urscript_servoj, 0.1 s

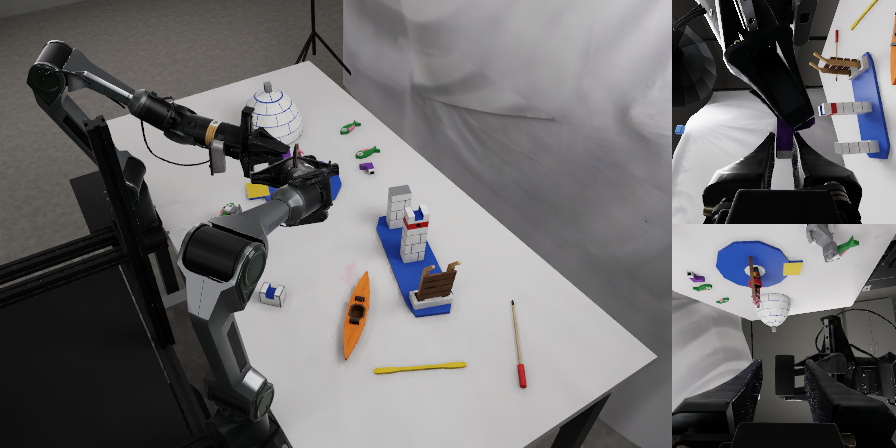R joints 17 88 -60 74 39 92, 266 38 270, 21 87 -45, -96 27 8, 39. L joints -26 69 -25 36 -38 63, 266 71 282, 66 -75 -9, -6 8 -100, 16. Camera -127 -825 1009, 36 63 -69, 86 -50 0
servoj([0.2920, 1.5279, -1.0439, 1.3001, 0.6846, 1.6143]) # right
rq_move(155) # right
servoj([-0.4567, 1.2043, -0.4282, 0.6256, -0.6644, 1.0967]) # left
rq_move(214) # left

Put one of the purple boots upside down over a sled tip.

rq_move(244) # right
rq_move(252) # left
